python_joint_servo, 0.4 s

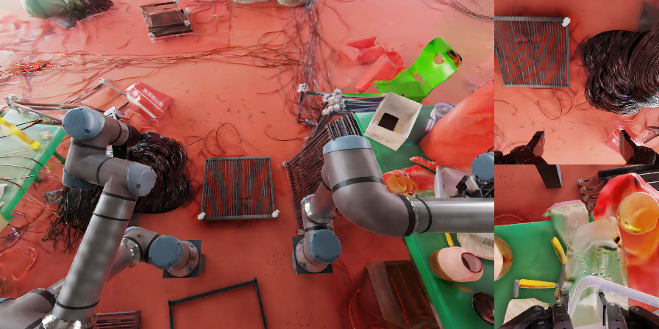R joints -2 -93 94 -91 -90 3, 119 -776 605, 0 0 -100, 100 -7 0, 36. L joints 73 -127 111 -102 -82 -15, 368 364 717, 49 0 -87, -1 100 -1, 88. Camera -126 -25 1355, 50 1 -86, -3 -100 -3
right.servo_j([-0.033, -1.620, 1.643, -1.590, -1.569, 0.046])
right.gripper.move(0.036)
left.servo_j([1.271, -2.220, 1.942, -1.776, -1.430, -0.269])
left.gripper.move(0.088)

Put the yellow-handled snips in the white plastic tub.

right.servo_j([-0.112, -1.747, 1.851, -1.669, -1.573, -0.367])
